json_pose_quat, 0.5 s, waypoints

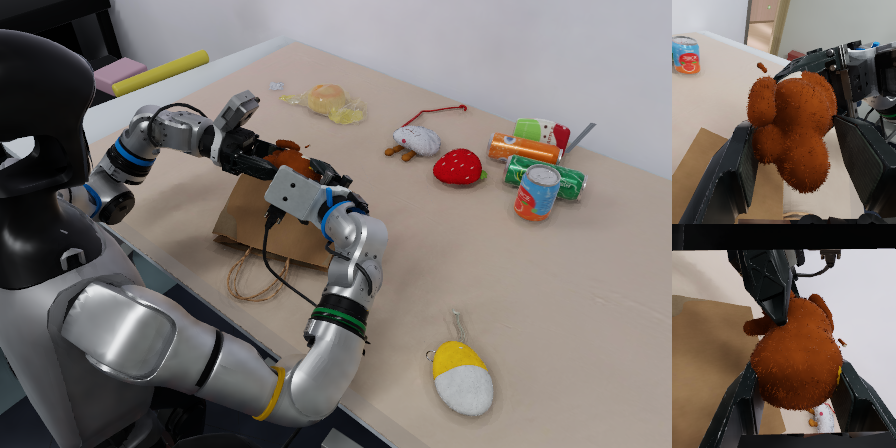R 330 -31 173, 36 93 -12, 59 -13 79, 40. L 316 -4 181, 36 -93 -10, -89 -37 27, 48. Camera -70 -476 640, 53 50 -69, 69 -72 0
{"right": {"position": [0.330, -0.031, 0.173], "rotation": [0.090, -0.363, -0.655, -0.656], "gripper": 0.040}, "left": {"position": [0.316, -0.004, 0.181], "rotation": [0.451, 0.665, -0.330, 0.495], "gripper": 0.048}}

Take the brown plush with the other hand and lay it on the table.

{"right": {"position": [0.327, -0.035, 0.173], "rotation": [0.091, -0.361, -0.657, -0.656], "gripper": 0.081}, "left": {"position": [0.318, -0.004, 0.182], "rotation": [0.450, 0.664, -0.329, 0.498], "gripper": 0.006}}
